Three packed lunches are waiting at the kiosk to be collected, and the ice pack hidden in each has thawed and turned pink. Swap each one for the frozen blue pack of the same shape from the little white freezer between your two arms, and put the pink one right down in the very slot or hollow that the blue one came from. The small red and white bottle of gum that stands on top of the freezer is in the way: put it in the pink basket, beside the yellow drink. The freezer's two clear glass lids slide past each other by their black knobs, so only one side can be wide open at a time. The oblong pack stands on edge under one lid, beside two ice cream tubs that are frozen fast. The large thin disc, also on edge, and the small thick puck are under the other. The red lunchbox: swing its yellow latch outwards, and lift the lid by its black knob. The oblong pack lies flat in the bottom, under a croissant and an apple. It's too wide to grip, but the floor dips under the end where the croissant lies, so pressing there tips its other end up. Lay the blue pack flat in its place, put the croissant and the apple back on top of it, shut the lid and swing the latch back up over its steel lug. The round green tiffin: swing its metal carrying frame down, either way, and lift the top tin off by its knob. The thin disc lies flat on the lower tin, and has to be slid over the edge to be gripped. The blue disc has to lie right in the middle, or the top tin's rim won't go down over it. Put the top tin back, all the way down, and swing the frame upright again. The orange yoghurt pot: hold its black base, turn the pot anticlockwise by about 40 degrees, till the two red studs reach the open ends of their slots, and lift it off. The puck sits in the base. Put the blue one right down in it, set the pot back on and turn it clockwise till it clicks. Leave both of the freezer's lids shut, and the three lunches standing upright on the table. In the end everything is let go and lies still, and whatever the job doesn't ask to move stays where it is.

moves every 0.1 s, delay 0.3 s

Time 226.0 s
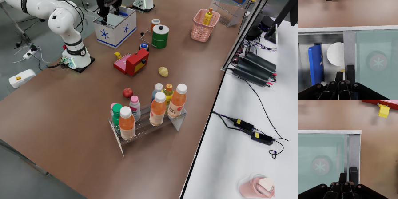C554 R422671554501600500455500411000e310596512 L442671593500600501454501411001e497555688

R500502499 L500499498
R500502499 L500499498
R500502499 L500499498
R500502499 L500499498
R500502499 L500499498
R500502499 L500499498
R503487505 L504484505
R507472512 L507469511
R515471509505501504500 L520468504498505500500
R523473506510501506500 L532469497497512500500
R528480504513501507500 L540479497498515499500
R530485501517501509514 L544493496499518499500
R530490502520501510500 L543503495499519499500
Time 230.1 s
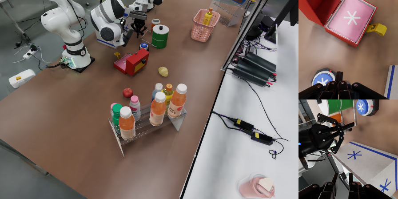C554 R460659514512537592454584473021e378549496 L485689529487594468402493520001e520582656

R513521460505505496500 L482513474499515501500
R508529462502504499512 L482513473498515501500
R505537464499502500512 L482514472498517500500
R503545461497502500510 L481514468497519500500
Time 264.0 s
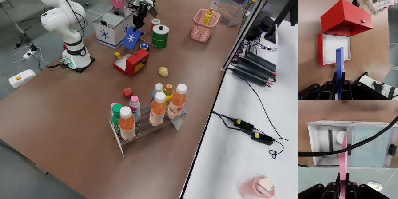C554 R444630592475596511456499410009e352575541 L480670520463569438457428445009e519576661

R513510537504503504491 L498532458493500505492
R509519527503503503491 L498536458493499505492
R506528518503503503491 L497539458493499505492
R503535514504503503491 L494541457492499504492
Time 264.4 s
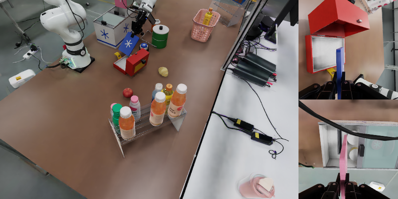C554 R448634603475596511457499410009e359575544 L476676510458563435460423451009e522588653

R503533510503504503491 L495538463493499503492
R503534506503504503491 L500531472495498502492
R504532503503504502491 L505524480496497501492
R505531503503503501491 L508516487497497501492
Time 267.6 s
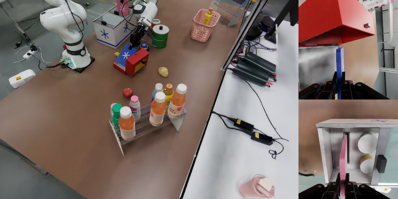C554 R450658609473595514455500411009e360583551 L473689496454554430464416458009e522611643

R499503501 L500503498
R499507501 L499506497
R499511501 L499509496
R499515501 L497512495500499501492
R500515501 L496511495
R502516501 L495513494
R504516501 L494513493
R505517500 L495513491
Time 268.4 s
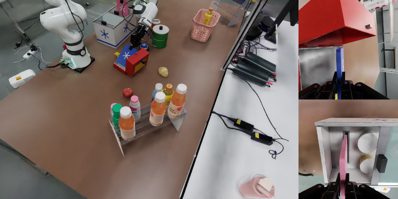C554 R449659609472595513455499411009e360583551 L474690496455555430464417458009e522612643

R507515500 L495514490
R507512500 L496514488
R508510500 L496513487
R508510500 L496513488
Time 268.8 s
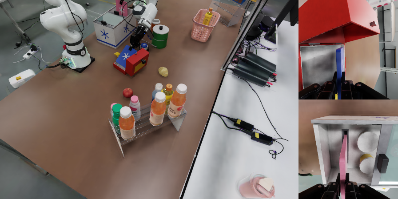C554 R448661609471595514455499411009e360583551 L473692497454556430464417457009e522612643

R508510500 L496512488
R507510500 L496511489
R506509499 L496511490
R504506499 L496511490
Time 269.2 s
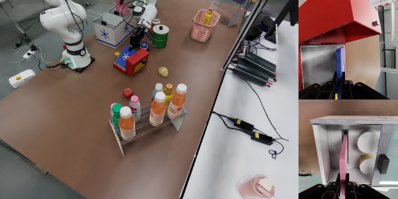C554 R448662609471595514455499411009e360583551 L473693496455555430465417457009e522613642

R502504500 L496511491
R500502501 L497510491
L498507492
L501500493
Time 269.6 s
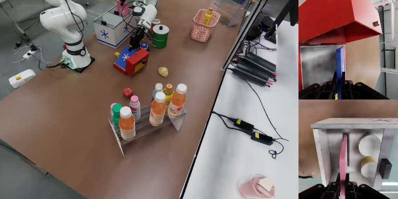C554 R450664609472595515454500411009e361584551 L472694495455555430465417457009e521615642

L503495495
L504495498
L504495499
L503495499
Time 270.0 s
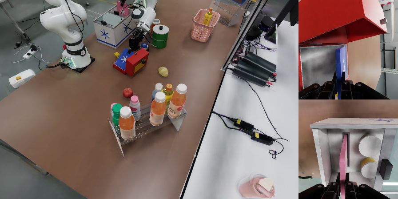C554 R450664609472595515454500411009e361584552 L471697494455555430465416458009e519618641

L503495500
L502496500
L502496500
R501498501 L502496500
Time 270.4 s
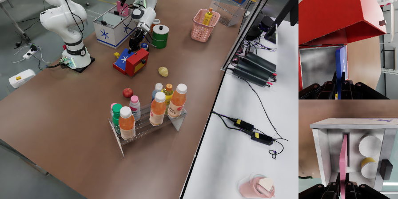C554 R450664609472595515454500411009e361584552 L472697494455554429465416458009e519619641

R501498500 L502496500
R501498500 L502497501
R501498500 L502497501
R501498500 L501498501
R501498500 L500499502
L499499502
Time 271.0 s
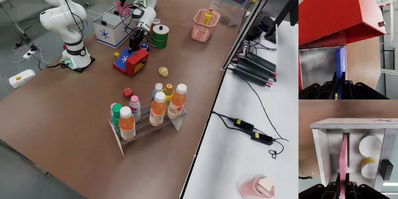C554 R450664609472595514454500411009e360584552 L472696493455554429465416458009e519619641

L499500502
L499500502
L499500502
L499500502
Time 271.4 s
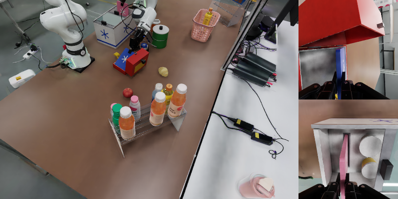C554 R450664609473595515454500411009e360584552 L472696493455554429466416458009e519618641

L499500502
L499500502
L499501502
L499502502
L499502502
L499502502
L500501502
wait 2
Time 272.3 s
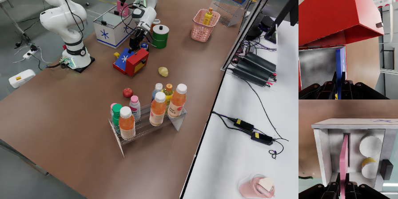C554 R450664609473595515454500411009e360584552 L472696493455554429466416458009e519618641

hold
hold
hold
R499510499 L498501501499498500492
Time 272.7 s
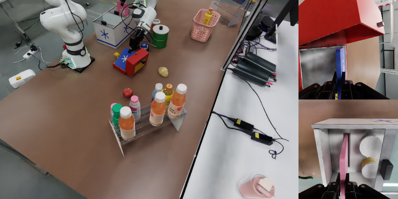C554 R450664609473595515454501411009e360584552 L472696494455554429465416458009e520618641

R499519499 L497501502499497500492
R499529499 L497500501
R499537498 L497499500
R499542497 L498499499
R499542497500501499491 L498499499
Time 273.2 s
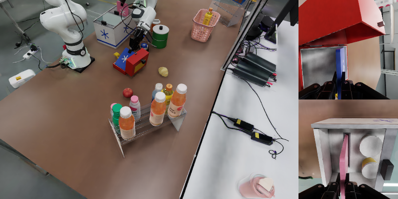C554 R450665609473595514455500411009e360585552 L472696494456554428465416458009e520618641

R500539496 L498499499500499501525
R500535496 L498499499500499501525
R500530496 L499499499500499501525
R500525497 L500501499500499501513
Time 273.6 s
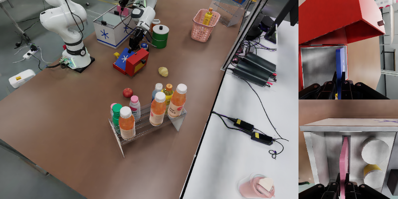C554 R449675610473595514455500411009e360588554 L472696494457554428465416458009e520618641

R500518497 L502507501503499499500
R499512497 L503513503505500497500
R499508497 L504518504507500495500
R499506497 L504518504508500494500
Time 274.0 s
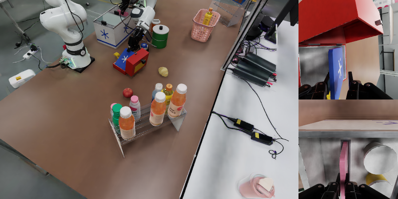C554 R450682609474596513454500411009e359591556 L471695494456554428466416458034e519617641

R499506497 L502510501506500495500
R499506497 L502506499505500496500
R499506498 L501505498505500497500
R499504498 L502507498505500497500
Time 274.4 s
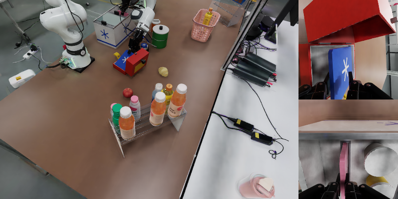C554 R450683609474596513454500411009e359592556 L473702496459560431462421453034e516616641

R499501499 L501505497504500497500
R498501499 L500505496504500497500
R498500500 L500505496504500497500
R498500500 L500506496504500497500
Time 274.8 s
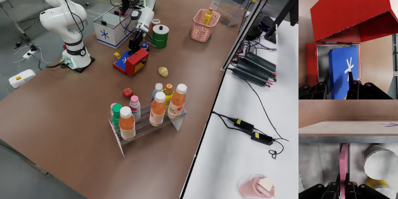C554 R450684609474596514454500411009e359592556 L473704497461564434460423450034e513615640

R497500500 L500505496504501497500
R497500500 L499502496502501498500
R497500500 L499500496
R497500500 L499500496
